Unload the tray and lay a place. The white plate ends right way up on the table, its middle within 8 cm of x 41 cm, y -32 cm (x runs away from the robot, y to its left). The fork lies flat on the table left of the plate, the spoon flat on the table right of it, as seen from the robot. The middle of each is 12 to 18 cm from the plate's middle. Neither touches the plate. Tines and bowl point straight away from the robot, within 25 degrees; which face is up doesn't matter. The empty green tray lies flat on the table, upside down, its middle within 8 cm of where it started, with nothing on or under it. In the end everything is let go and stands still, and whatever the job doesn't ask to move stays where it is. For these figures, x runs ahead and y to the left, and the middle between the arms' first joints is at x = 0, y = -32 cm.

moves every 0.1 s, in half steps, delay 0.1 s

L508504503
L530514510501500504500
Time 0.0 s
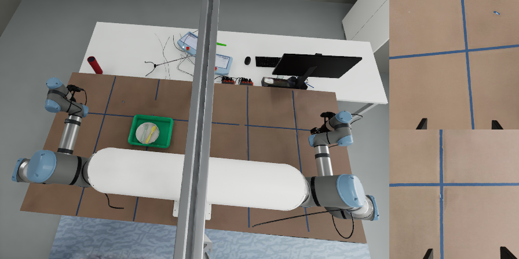C567 R725854387506600503600494492087 L302838424500600494598499479087

L563530520499500506500
L607548530499502510500
L652566539500502514500
L699586539502504514500
L740604531506504513500
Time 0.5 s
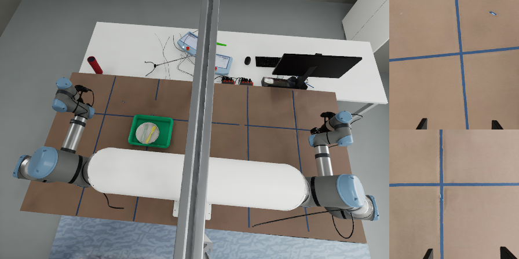C567 R725854387506600503600494492087 L312843427496600493598503478087

L698584521505504509500
L725594505507502507500
L746600486508502503500
L702580484506502501500
L729588464508502497500
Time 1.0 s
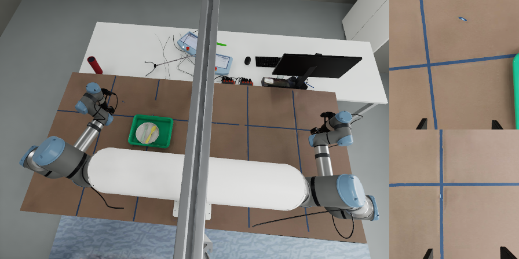C567 R725854387506600503600494492087 L345858429490599496597509477087

L745592444507500493500
L697572450505500493500
L713576432505498489500
L713572420502498488500
L712568410502496486500
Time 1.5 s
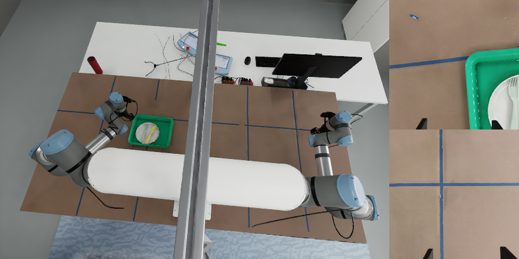C567 R725854387506600503600494492087 L377870423493600499597507477087

L692558410502496486500
L649542424500498488500
L600526447501498492500
L560514468
L532506484
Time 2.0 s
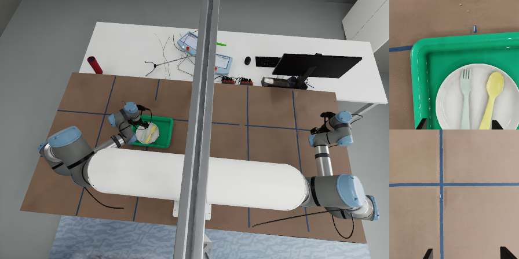C567 R725854387506600503600494492087 L402879411499600500598501479087

L517502494
L510500497
L506500499
hold
hold
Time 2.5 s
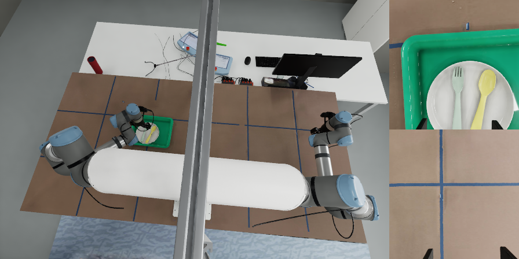C567 R725854387506600503600494492087 L405879409500600500598500479087

hold
hold
hold
L498508498500500500460
L498518496500500500460
L497528492500500500460
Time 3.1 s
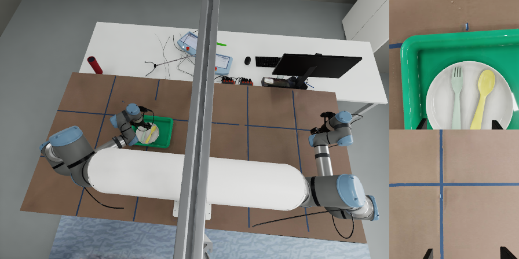C567 R725854387506600503600494492087 L406879409500600500598500479087

L495538491
L494542489500498500460
L494544489500498500465
L494544489500498500479
L494544489498498500483
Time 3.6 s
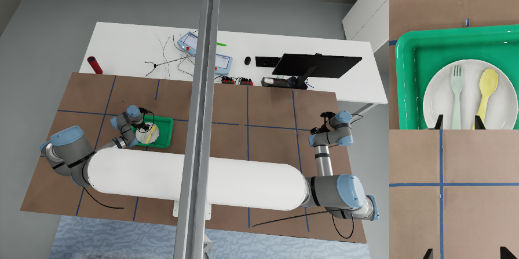C567 R725854387506600503600494492087 L406884408500600500598500479045

L495546491498500500487
L495546491498500500495
L495546493
L497546492
L497544494
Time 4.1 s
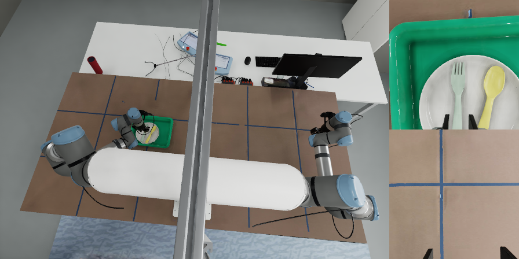C567 R725854387506600503600494492087 L405890407500600500598500479030

L499544496
L500542498
L500540498
L500534498
L498528498
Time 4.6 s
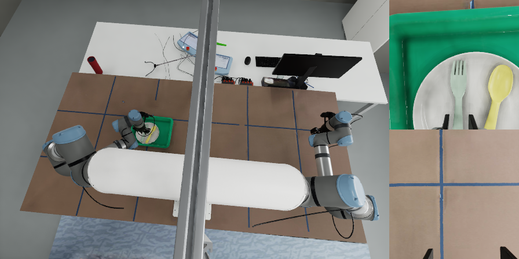C567 R725854387506600503600494492087 L405896407500600500598500479030

L498520498
L498514498
L498510498
L498506498
L500504498500498502470
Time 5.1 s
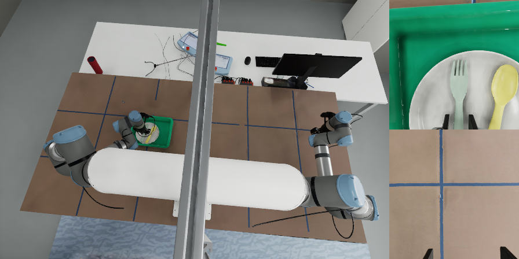C567 R725854387506600503600494492087 L405899407500600500598500479030

L500500500500500502470
L500488500500500500470
L500476500
L500464500500500500478
L500456500500500500487
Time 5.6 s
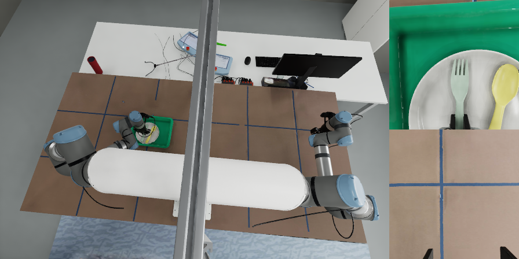C567 R725854387506600503600494492087 L405899406500600500598500480014

L498454500500500500487
L500452500500500500487
L500452502
L500452502
L500450502
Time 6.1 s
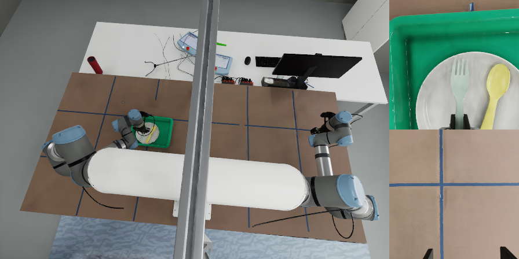C567 R725854387506600503600494492087 L405893406499600500598500480013

L498450500
L498462500
L498472500
L500482500
L500488500
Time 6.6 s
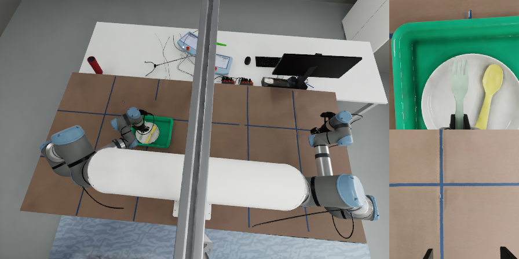C567 R725854387506600503600494492087 L405887406499600500598500480013

L500492500
L500494500
L500496500
hold
hold
